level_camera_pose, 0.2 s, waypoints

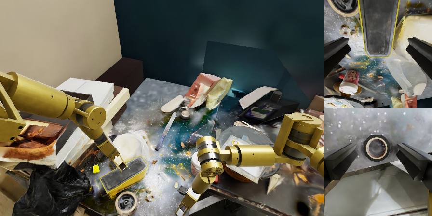R 93 859 326, -14 99 10, 60 1 80, 66. L -166 712 449, 21 97 15, -58 0 81, 89. Camera 879, 0 66 75, 100 0 0
R523715331486599510560501580066 L459678362521597515442500581089

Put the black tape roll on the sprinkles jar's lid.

R523716331486599509560501580065 L459678362521597515442500581091
